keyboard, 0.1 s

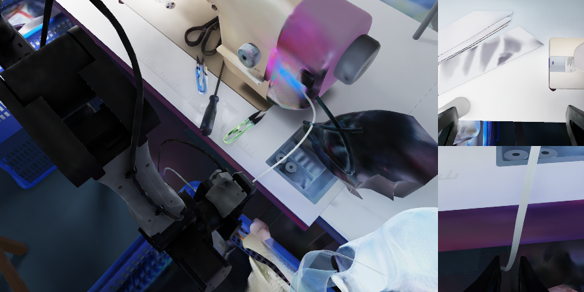R 37 618 208, 70 42 58, 63 1 -77, 18. L -356 262 786, 31 89 33, 73 0 -68, 98. Camera 559, -2 89 45, 100 2 0

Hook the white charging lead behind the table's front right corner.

R> x8
